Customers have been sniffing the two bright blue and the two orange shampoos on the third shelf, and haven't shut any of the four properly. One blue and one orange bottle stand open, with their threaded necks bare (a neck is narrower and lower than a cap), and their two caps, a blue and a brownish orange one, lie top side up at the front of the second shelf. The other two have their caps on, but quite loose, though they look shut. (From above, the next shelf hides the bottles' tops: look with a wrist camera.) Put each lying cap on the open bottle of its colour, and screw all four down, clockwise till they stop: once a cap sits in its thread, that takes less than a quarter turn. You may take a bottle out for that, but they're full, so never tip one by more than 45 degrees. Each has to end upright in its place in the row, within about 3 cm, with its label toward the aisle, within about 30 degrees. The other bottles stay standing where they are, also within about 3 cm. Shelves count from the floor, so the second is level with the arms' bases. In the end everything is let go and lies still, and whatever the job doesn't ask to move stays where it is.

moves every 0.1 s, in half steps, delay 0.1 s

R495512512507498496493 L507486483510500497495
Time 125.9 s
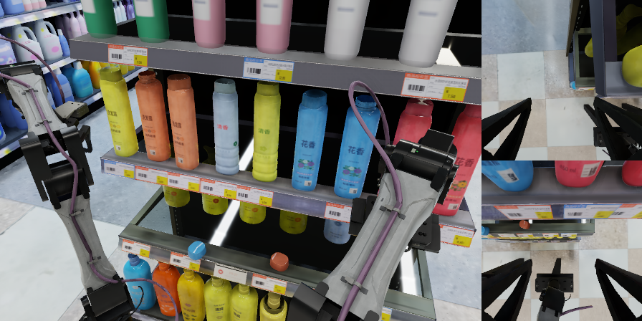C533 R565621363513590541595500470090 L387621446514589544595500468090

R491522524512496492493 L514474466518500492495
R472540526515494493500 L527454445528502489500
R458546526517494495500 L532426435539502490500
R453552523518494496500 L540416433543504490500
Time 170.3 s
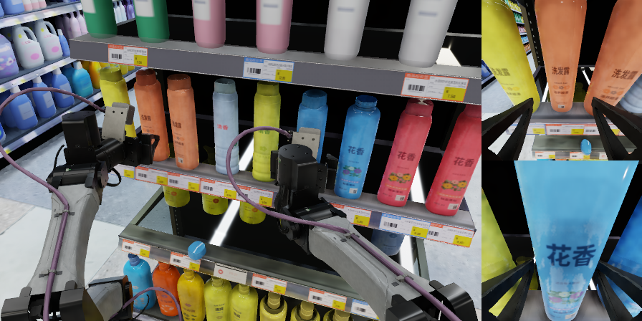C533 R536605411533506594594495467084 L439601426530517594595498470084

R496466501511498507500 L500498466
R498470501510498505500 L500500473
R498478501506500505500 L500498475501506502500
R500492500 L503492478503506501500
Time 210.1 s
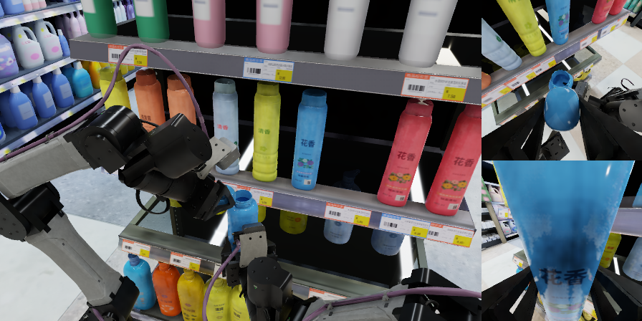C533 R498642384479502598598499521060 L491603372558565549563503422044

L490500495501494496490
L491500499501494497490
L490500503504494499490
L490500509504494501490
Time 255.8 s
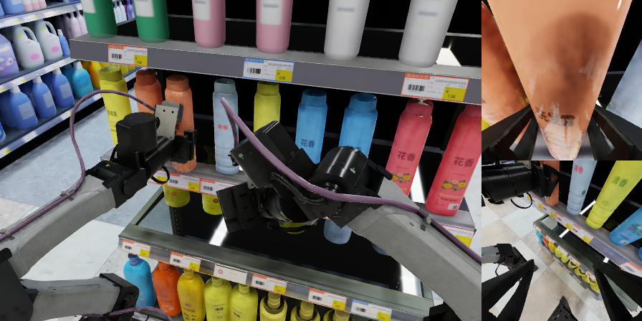C533 R501601367470560574591494541084 L464600433531509595595501469058

L507514515
L506514513
L507514510
L507514510
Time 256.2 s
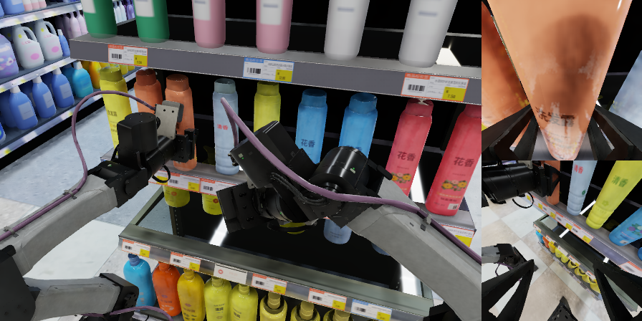C533 R501601367470560574591494541084 L464600434531508595595501469058

L507514508
L505514509
L504514507
L504514505
L503514503
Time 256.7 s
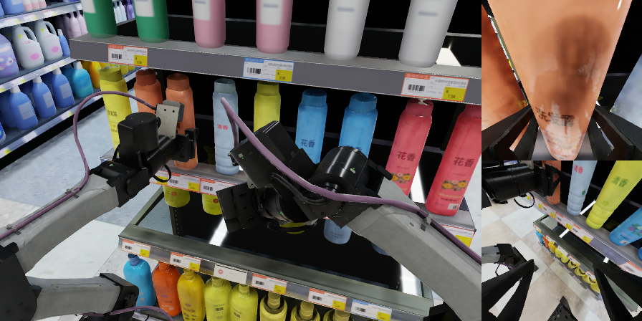C533 R501601367470560574591494541084 L465600435531507595595501469058

L503514501
L503514501
L501514502494500502490
L500514500494500502490
L500514500
L500514500
L500514500
L500512500
L500512500
L500512500
L500512500
L500512500
L500512500
L500512500
L500512500
L500512500
L500512500495500504527
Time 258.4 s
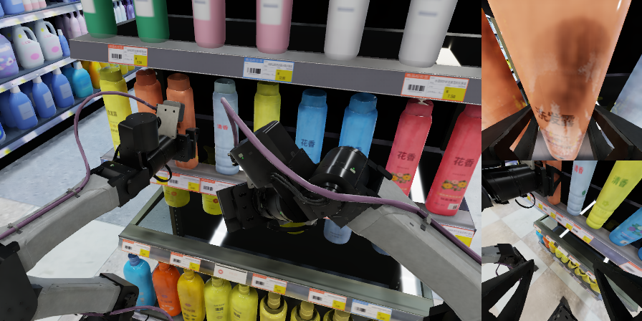C533 R501601367470560574591494541084 L465600435532506595595501468058

L500512500497500503528
L500510500497500503524
L500496500
L500488500
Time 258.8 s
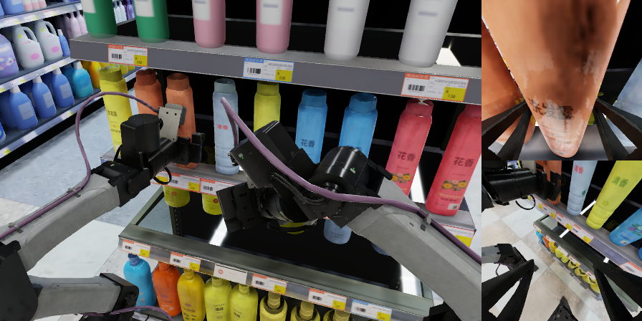C533 R501601367470560574591494541084 L465603435531511594595502468084

L500486500505500496500
L500486500
L500488500
L500488500
L494506481498498501500
L485526461491498505500
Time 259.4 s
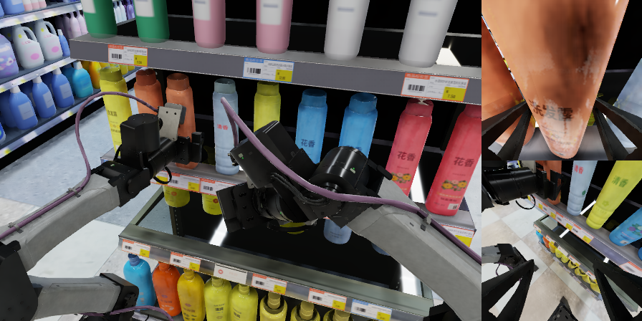C533 R501601367470560574591494541084 L465603435531510594595501468084

L476522436491498505500
L469518424491496505500
L469514428491496505500
L477522453490494507500
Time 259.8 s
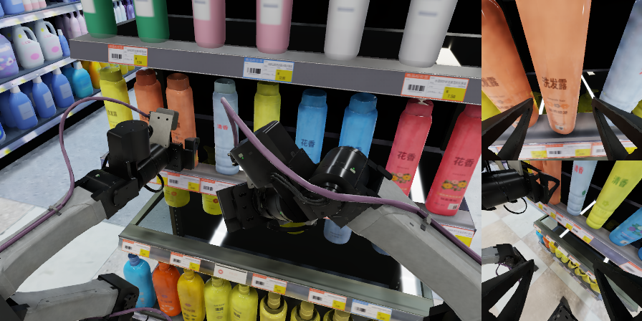C533 R501601367470560574591494541084 L462601425533508594594501467084

L478524465490494507500
L483524472489494506500
L481514468493494504500
L482508470494494502500
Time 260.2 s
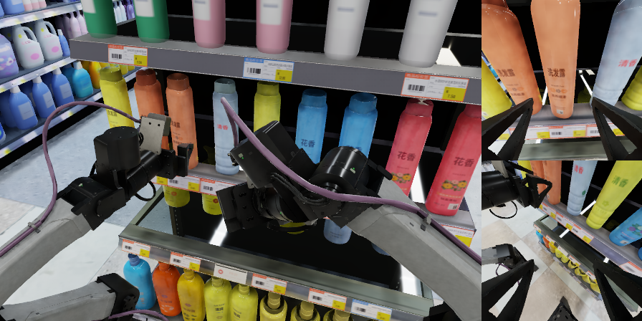C533 R501601367470560574591494541084 L460601418533508594594502467084

L485508478494494502500
L483506480496494501500
L484502482498494501500
L485496480500496500500
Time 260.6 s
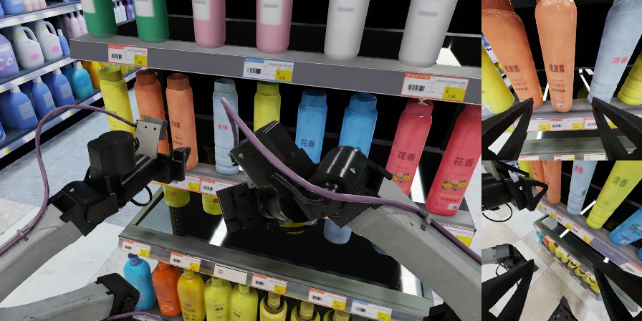C533 R501601367470560574591494541084 L459601415532508594595502467084

L488494481500498500500
L489498487
L491498490
L492500494
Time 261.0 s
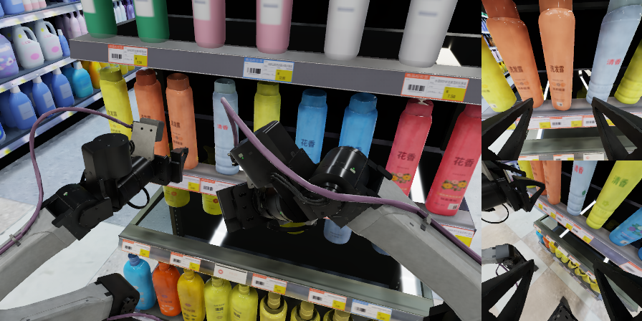C533 R501601367470560574591494541084 L458600412533507594594501467084

L492500496
L492500496
L492498496
L492498496
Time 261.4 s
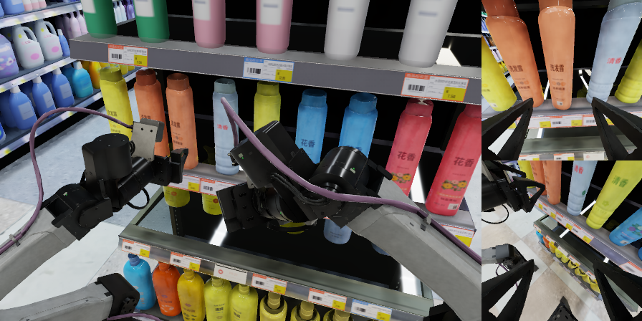C533 R501601367470560574591494541084 L458600412532507594595502467084

L494494495
L497494497
L499496498
hold
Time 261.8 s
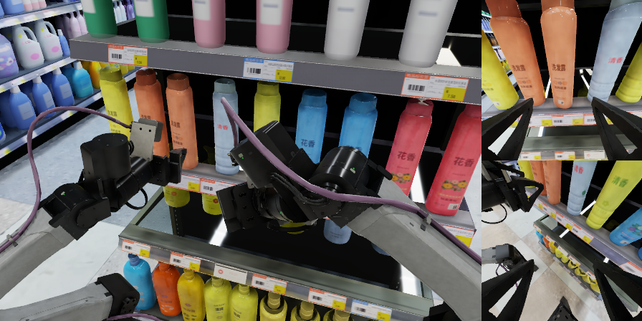C533 R501601367470560574591494541084 L457600412531508595595502468084

hold
hold
hold
hold
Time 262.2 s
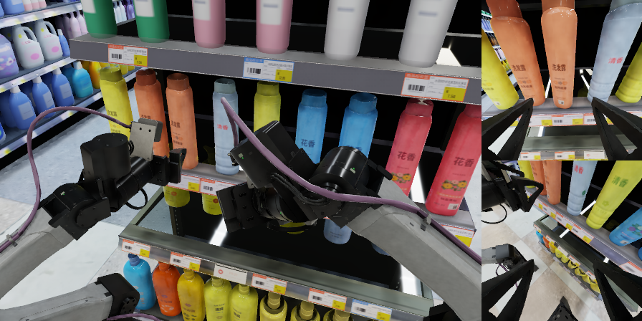C533 R501601367470560574591494541084 L457600412531508595595502468084

hold
hold
hold
hold
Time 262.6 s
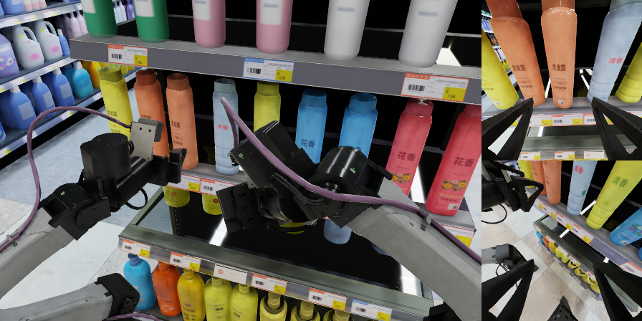C533 R501601367470560574591494541084 L457600412531508595595502468084

hold
hold
hold
hold
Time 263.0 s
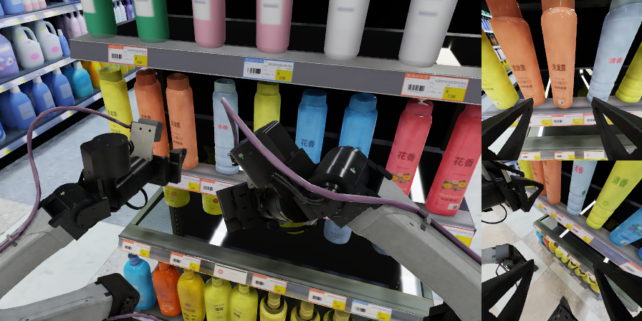C533 R501601367470560574591494541084 L457600412531508595595502468084

done
